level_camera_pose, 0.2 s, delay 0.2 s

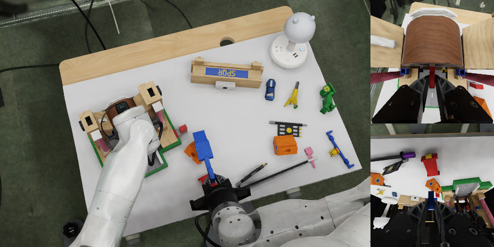R 70 1065 215, -15 72 68, -97 2 -24, 12. L -144 1100 339, -15 94 29, 89 1 45, 10. Camera 1230, 0 95 32, 100 0 0
R517766304485572568403502476012 L464775335485594529589501545010

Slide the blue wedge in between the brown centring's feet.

R505766303480575563405501469000 L464775335485594529589501545000
